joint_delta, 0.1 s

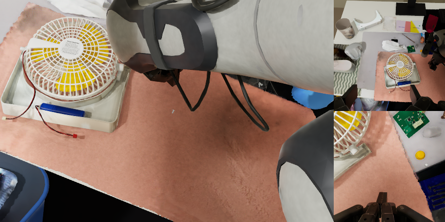R joints 44 36 -4 -103 4 138 -24, 497 120 42, -1 0 -100, 88 -47 -1, 3. L joints 4 -66 6 -161 2 125 7, 348 363 398, 50 0 -87, 1 -100 0, 88. Camera -3 2 860, 47 11 -88, 31 -95 4

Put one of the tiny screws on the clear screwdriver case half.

R489501487500512500513498
